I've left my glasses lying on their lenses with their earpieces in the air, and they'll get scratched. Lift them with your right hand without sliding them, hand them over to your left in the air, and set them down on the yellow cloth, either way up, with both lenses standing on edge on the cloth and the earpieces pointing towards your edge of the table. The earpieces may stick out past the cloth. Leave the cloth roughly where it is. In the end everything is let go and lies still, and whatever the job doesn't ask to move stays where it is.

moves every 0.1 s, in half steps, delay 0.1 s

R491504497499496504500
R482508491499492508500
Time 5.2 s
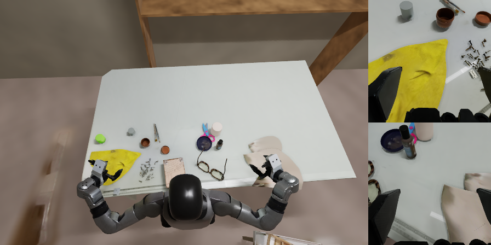C562 R582725319459559570587503549081e578716255 L413731316538559571589497454082e421721253

R461516484498484516492
R442522477498476523492e490502475
R429526472496470528489e489500472
R424526470496468533492
R425524472499468532489
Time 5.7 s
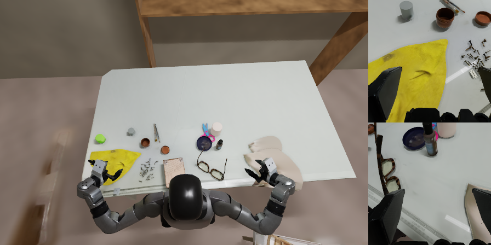C562 R573730314443554562579517558070e576718251 L413731316538559571589497454082e421721253

R432524471498472529492
R447518476496478522500e493496485
R456514482498480518493e494488487
R462510486498484516494
R466506489503486514500
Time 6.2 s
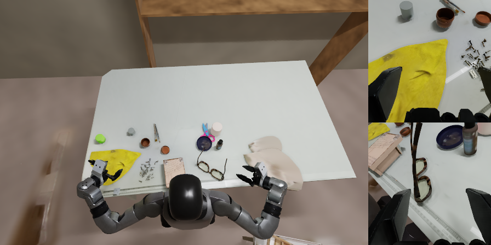C562 R562735309425544550565531570057e574719248 L413731316538559571589497454082e421721253

R473506488500488513500
R478506490500490511500e498488495
R481502493499492508500e499482496
R485500494502494507500
R486498497502494507500
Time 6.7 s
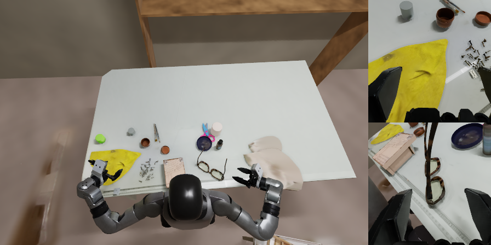C562 R557737306419539544557536574055e574718247 L413731316538559571589497454082e421721253

R485502494502494507500
R485502494500494506500
R487500495502494507500e501484498
R491498497501496504500e501482498
R494496498
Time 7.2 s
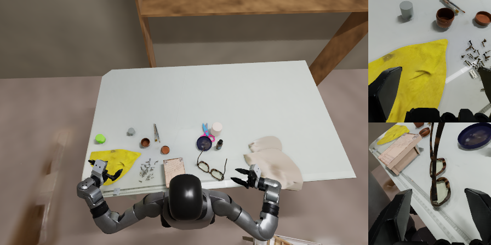C562 R555738305416536541553538575055e574718247 L413731316538559571589497454082e421721253

R497494501
R497496501
hold
hold
hold
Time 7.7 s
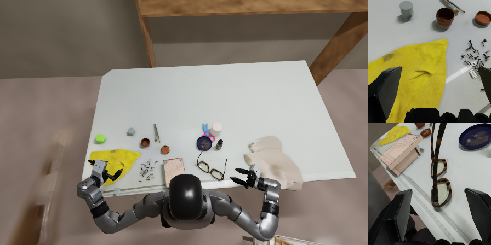C562 R554738306416535541553538576055e574717247 L413731316538559571589497454082e421721253

hold
hold
hold
R490504505503502503490
R479510510505504508490
R467514514507504511481
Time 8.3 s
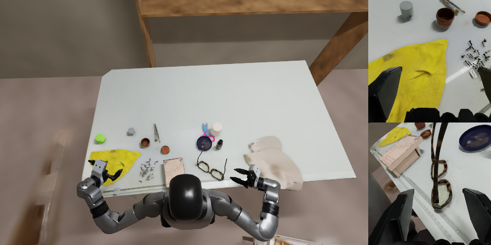C562 R553738306416534542553538576049e574717247 L413731316538559571589497454082e421721253

R465516515506504513485
R467514514507502511492
R473512509505502510500
R478510507504502508500e498506499
R483506505e498500499
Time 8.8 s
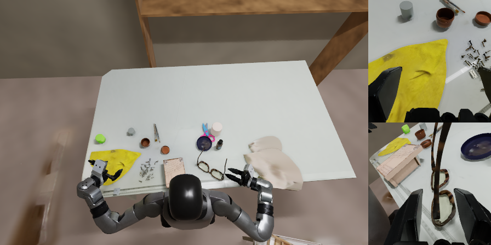C562 R547740309415525546553538576032e573722246 L413731316538559571589497454082e421721253

R486506503502500505493
R486506503502500505493
R485506505
R485506505503500503500
R485506505
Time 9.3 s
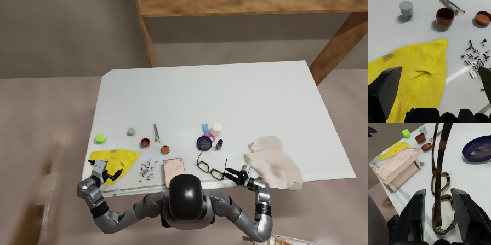C562 R545742310415522548553538576026e572723246 L413731316538559571589497454082e421721253

R489504502501500503500
R491504501
R496502501
R496502499
hold
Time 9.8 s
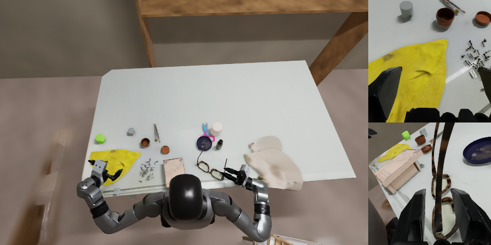C562 R543742311415521548553538576026e572724246 L413731316538559571589497454082e421721253

hold
hold
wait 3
R500500500500500500474
R500500500500500500474
R500500500500500500488
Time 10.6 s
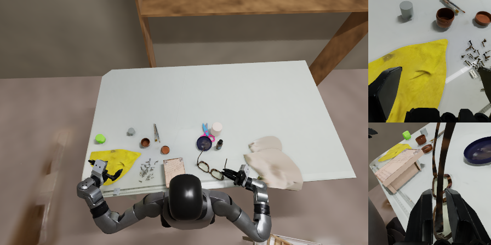C562 R543742310415520548552539576009e572724246 L413731316538559571589497454082e421721253

hold
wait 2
R500482500
R500464500
R499436502511496498496
R498420506519494494496 Le503484491
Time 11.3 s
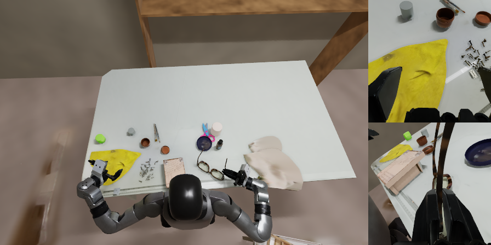C562 R543739310415521548552538576005e572723246 L413731316538559571589497454082e421721253

R496420505522492493496 Le504480489
R476432513527490491496 L504494501
R457442525535488487496 L502490505
R438462535540486485496
R431478538542486485496
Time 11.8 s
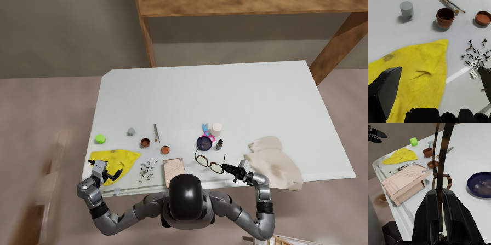C562 R538725313413518545548519586005e574720248 L413731316538559571589497454082e422719252

R452492527527490491496 Le504480489
R452500527525490490496 Le504480489
R445502533528490487496
R452500527525490490496 L501496503
R450504526525492490496
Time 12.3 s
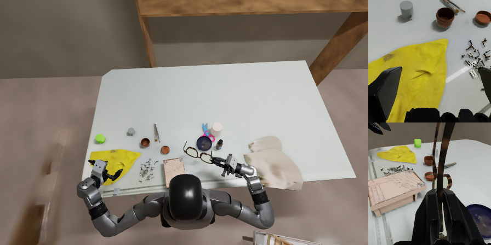C562 R525723320410516540539492592005e578722258 L413731316538559571589497454082e422717250

R443502532529490489496 L499504497
R452502525525490490496
R454506528522492491496 Le503486492
R445506533528492489496 Le503484492
R454504528523492489496
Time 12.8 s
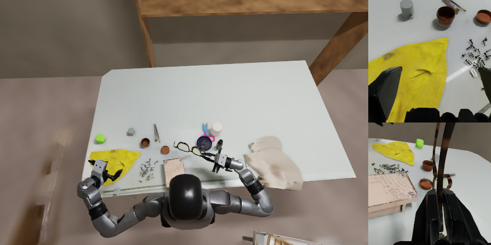C562 R514723325408515535530471591005e580721271 L413732316538560570589497455082e422716250

R454510526521494489496 L499496502
R446512531526492488496
R455508524523494489496
R453522523517494487496
R445518527525494484496
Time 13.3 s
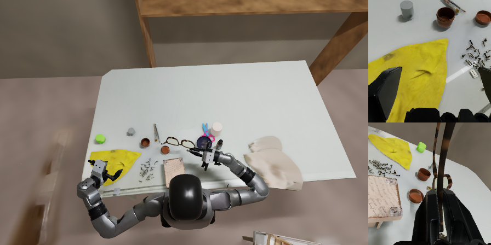C562 R502722330406515530520451585005e578723287 L413731316538560571589497455082e423715249

R454504521526494488496
R454514521524496486496 Le503486497
R443510522529494485496 Le504486495
R451502518526494488496
R451508516526494486496 L497496508501496498500
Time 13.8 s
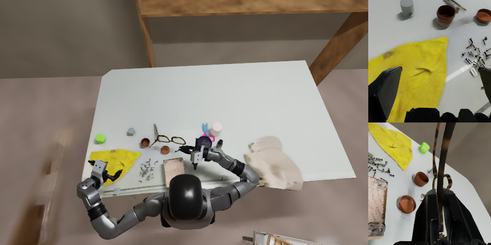C562 R489723333405517525508434574005e571727300 L413731316538560570589497455082e423713249

R441506515533492486496 L491498507498492495500
R449500511528494489496 L492500505498492495500
R449504511528494487496 L484498509496486492491
R439502510533492486496 L477498515493478489491
R447496506529492491496 L481498512495482490494
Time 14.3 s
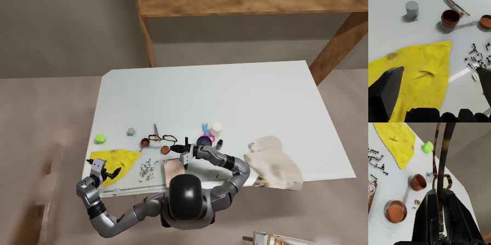C562 R477725334405521522497421561005e563728309 L411730318536559572592494460076e422713251

R449504507530494488496 L476500514494478487491
R440500501535492487496 L472500519493472485492
R447496500531492490496 L477500515492476486495
R448500502531494490496 L474498514493474485491
R436498500534492489496 L470498519493472485492
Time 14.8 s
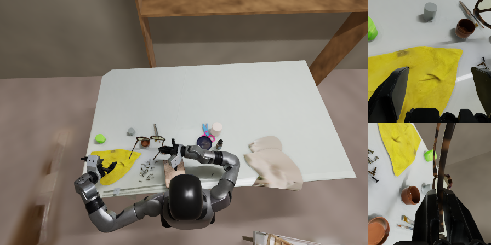C562 R465727333405525519485411543005e551726317 L406730322528560575596484477064e421711255

R444492496531492492496 L475498516494478487495
R445496503531494490496 L476500513494478487492
R438496501536492490496 L474500514494476487493
R441492498531492490496 L480500514493482489500
R449496505524498494496 L485502505496486492500
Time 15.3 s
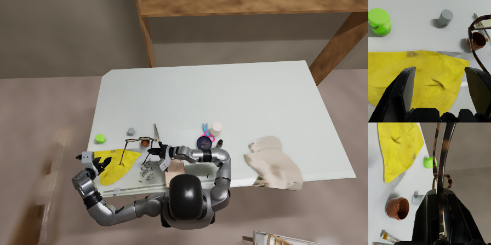C562 R451727331405529516475406522005e539722322 L401729326521560577596474494052e420709260

R450492503518498496496 L489502502498490495500
R449488500518498498496 L493504502497492497500
R458486504515498499496 L493504502497494497500
R466486505513500500496 L495502502
R475486504510500502496 L497502501
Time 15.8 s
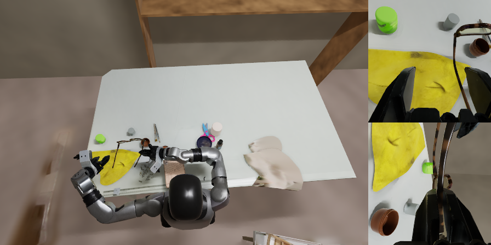C562 R441729330406531516470405512005e529720323 L399729327518561577596471500052e420708262

R478484503510500502496 L498504499
R480482503508500503496 L498506499
R482482504508500503496 L498506499
R483482505507500505496 L498506499
R484482503507500505496 L499504497
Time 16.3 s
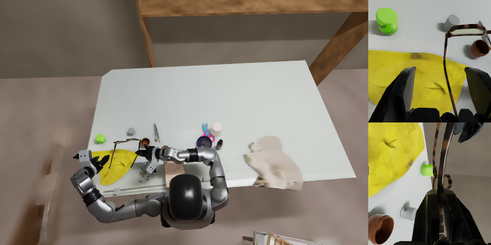C562 R437729330407532516469405510005e525719322 L399728327518560578596471500052e420708263

R483482500505500504496 L499504497
R483482500506500502496
R489482502506500502496
R492484504506502502496
R497484503505500504496
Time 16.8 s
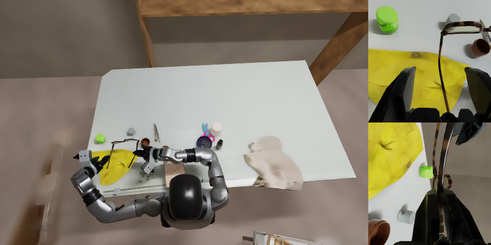C562 R435729329407532516469405510005e523719322 L399729327518561577596471500052e420707263

R497484503505500504496
R497482503507500505496
R497484503506500502496
R499486504
R499490504
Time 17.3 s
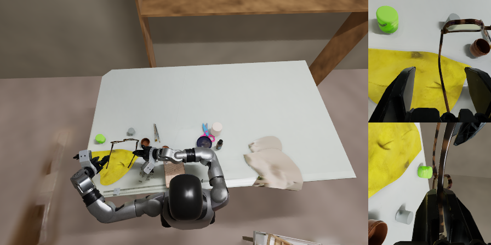C562 R434728329406531516470405508005e523718322 L399729327518561577596471500052e420707263

R499492502
R499496502
hold
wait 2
L506508513501500498492
L511516523499500497492
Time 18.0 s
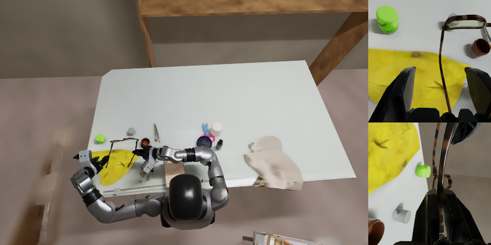C562 R434727330406531517470405508005e522718322 L399729327518561577596471501050e420707263

L515526535499500497484
L514528537499502497488
L513526535501502498493
L511520529
L509516522
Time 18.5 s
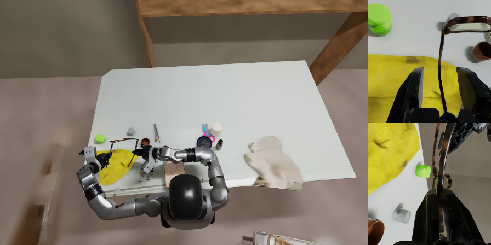C562 R434727330406531517470405508005e522718322 L401735333519561576595469501034e420708266

L507508515
L506504513503500499493
L507504515503502499493
L507504515
L507504515
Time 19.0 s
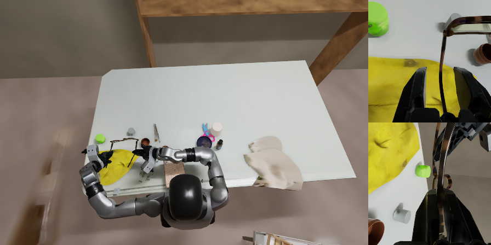C562 R434727330406531517470405508005e522718322 L402737336520561577595469501027e419708267

L503502514
L503502514
L502500511
L501498509
L502496507
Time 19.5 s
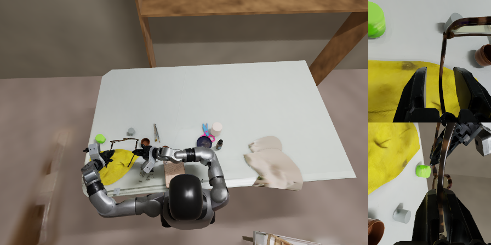C562 R434727330406531517470405508005e522718322 L402739338520561577595469500027e419708268

L502494505
L501494504
L503494503
L501496503
L501496503
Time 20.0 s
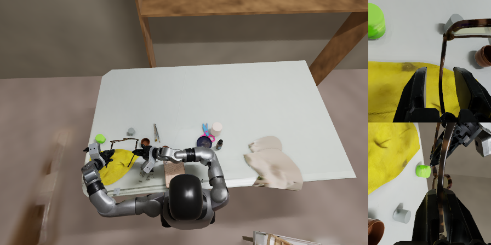C562 R434727330406531517470405508005e522718322 L402739338520561577595469500027e420707269

hold
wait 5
L500500500500500500473
L500500500500500500473
L500500500500500500487
hold
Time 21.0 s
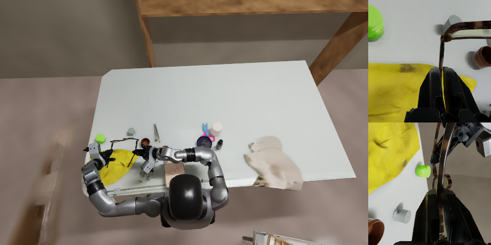C562 R434727330406531517470405508005e522718322 L403738339521560577595468499003e420707269

hold
hold
R500500500499500502522
R500500500500500500522
R500500500500500500516
hold
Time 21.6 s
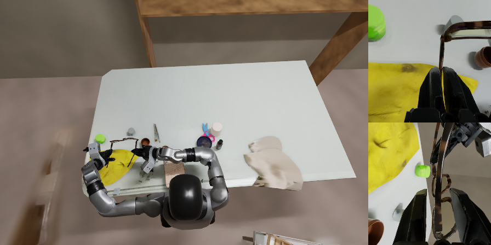C562 R434727330406530517471405508025e523718322 L402738339520561577595469500003e420707269

hold
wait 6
R516494502500500500509
R530490505500500500509
R552482509499500502525 L493504495499498504498
R565478515499500502521 L486508491499498508498
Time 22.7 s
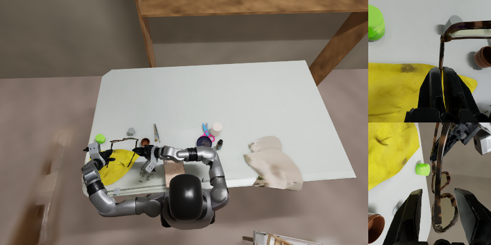C562 R438726331406530517470405507038e526718322 L403738338520561577595469500003e419708268

R565478515499500502512 L483510487501498509498
R561478514498496499521 L471516481501498515498
R564478517498496499520 L461522473501496520498
R561480518497498501511 L462526471499498521498
R546484513497498501509 L453532466499496525498
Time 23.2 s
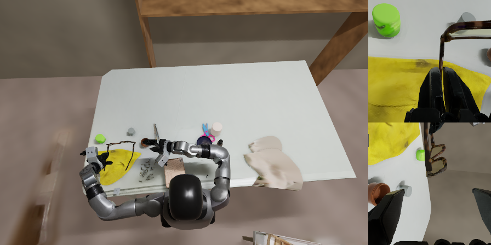C562 R452721337407530519471405507073e539717323 L397740335513560579597476502003e419709265

R534488506497498501508 L446536461500496530498
R526492505498498499505 L444536460500496530498
R516496504 L456544469499498525498
R506498500 L466548477499500519498
L472548479499498515498
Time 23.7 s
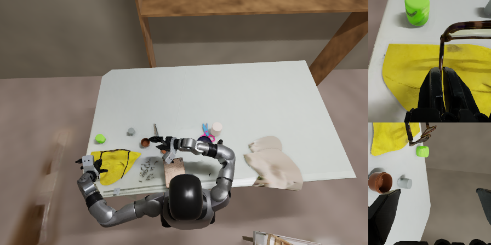C562 R459719338406530518471405506081e545717322 L387747328500560580600494505003e420713260

L482546485498498510498
R503502503 L490544488496498505498
R503502503 L496538494
L496532494
L498524495
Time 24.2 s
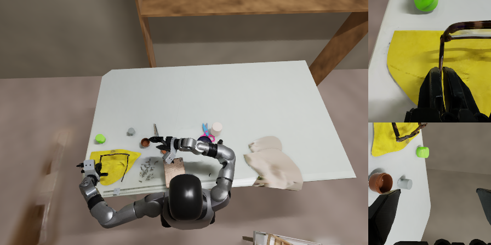C562 R459719338406530517471405506081e545717322 L384755326497559581600499505003e420716259

L498520493
L498518495
L498518495
L498518495
L498520495
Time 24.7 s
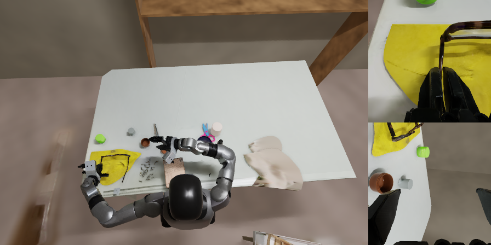C562 R459719338406530517471405507081e545717322 L384758326496559581600499505003e419718259

L499518496
L498514495
L498510495
L499506497
L499504497
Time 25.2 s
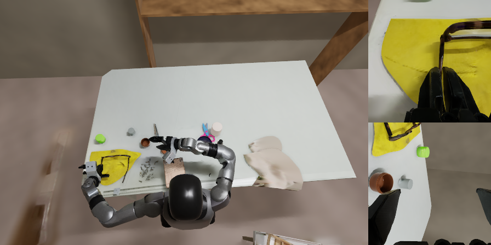C562 R459719338406530517471405507081e545717322 L384760325496559581600499506003e419719259

L501504498
L501504498
L501504498
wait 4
L501502498500500500522
L501500498500500500522
L501500498500500500515
L499502497
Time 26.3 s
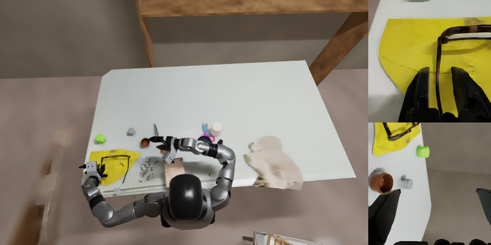C562 R459719338406530517471405507081e545717322 L384760326496560580600500505023e419718259

hold
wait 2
L499488496500500500508
L499476491500500500508
L501446485502500501521
L502416488506502502517
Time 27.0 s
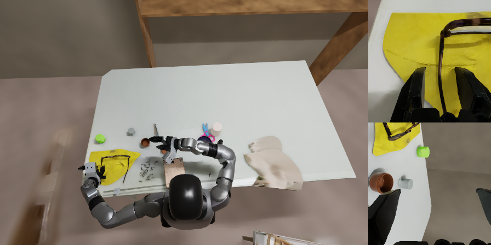C562 R459719338406530517471405507081e545717322 L383759323495562578600499507034e420717258

L504400489506502500526
L503392491508504501518
L503414492508502501516
L501432496508502503508
L503462499506502502500
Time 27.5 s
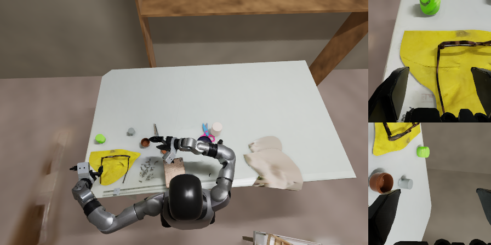C562 R459719338406530517471405507081e545717322 L383743318495562579600499506068e421710254

L501478503
L501490503
L501492503
L501494503
L501494503
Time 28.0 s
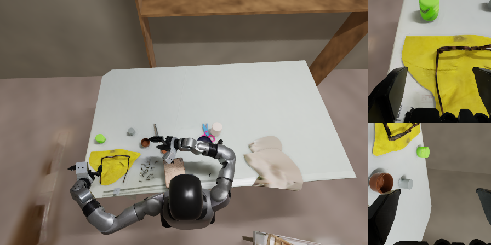C562 R459719338406530517471405507081e545717322 L384740318495561579600500506070e422709253

L499496502
L499496502
hold
hold
hold
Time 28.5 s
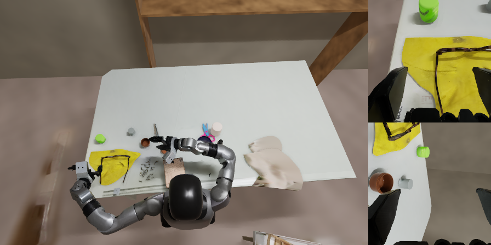C562 R459719338406530517471405507081e545717322 L384739318496560580600500505070e422709253

hold
hold
hold
hold
hold
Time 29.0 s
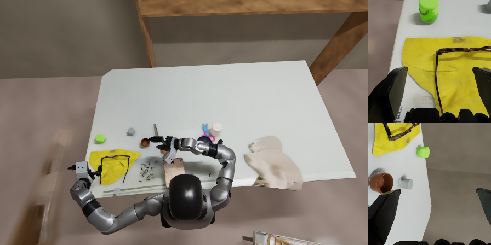C562 R459719338406530517471405507081e545717322 L384739318496560580600500505070e422709253

hold
hold
hold
hold
hold
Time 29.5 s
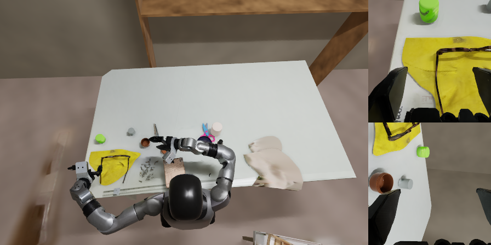C562 R459719338406530517471405507081e545717322 L384739318496560580600500505070e422709253

done
